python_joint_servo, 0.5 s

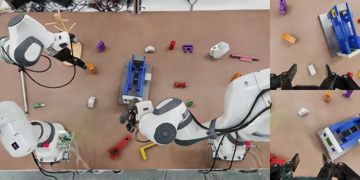R joints -15 6 102 -135 -50 144 68, 73 35 225, 34 30 -89, 82 -56 12, 56. L joints -52 -36 28 -156 -4 133 4, 333 316 270, 0 -35 -94, -47 -83 31, 70. Camera -86 22 1039, 34 0 -94, -1 -100 0
right.servo_j([-0.261, 0.108, 1.779, -2.361, -0.866, 2.520, 1.193])
right.gripper.move(0.056)
left.servo_j([-0.904, -0.632, 0.491, -2.721, -0.063, 2.319, 0.062])
left.gripper.move(0.070)

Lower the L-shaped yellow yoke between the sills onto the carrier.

right.servo_j([-0.104, -0.349, 2.039, -2.232, -0.723, 2.287, 1.849])
right.gripper.move(0.057)
